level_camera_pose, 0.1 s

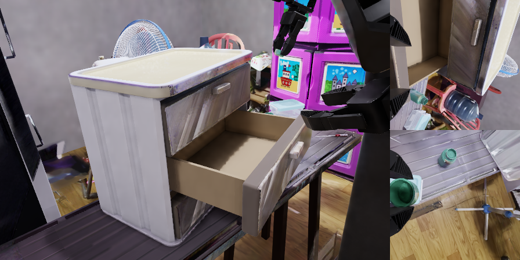R 318 163 1060, -37 92 -12, -31 0 95, 38. L 222 187 492, -42 32 85, 80 -32 51, 61. Camera 457, -3 40 91, 100 7 0
R579541515463592488469500595038 L555547373458532585580468551061

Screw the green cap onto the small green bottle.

R579539514458589485466499594027 L556545376465529589582463544060
